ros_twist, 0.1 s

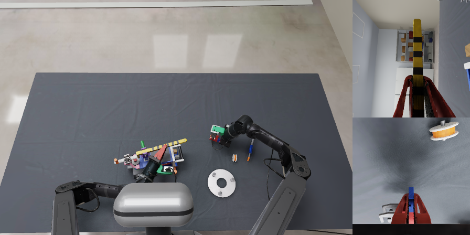R 498 -297 63, 7 23 -97, -92 38 2, 8. L 412 -4 225, 86 -50 0, -1 -3 -100, 12. Camera 65 -30 1208, 45 -3 -89, -3 -100 2

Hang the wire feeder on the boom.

right_twist: {linear: {x: 0.004, y: -0.002, z: -0.013}, angular: {x: 0.00, y: 0.00, z: 0.00}}
right_gripper: {position: 0.000}
left_twist: {linear: {x: 0.000, y: 0.000, z: 0.000}, angular: {x: 0.00, y: 0.00, z: 0.00}}
left_gripper: {position: 0.000}
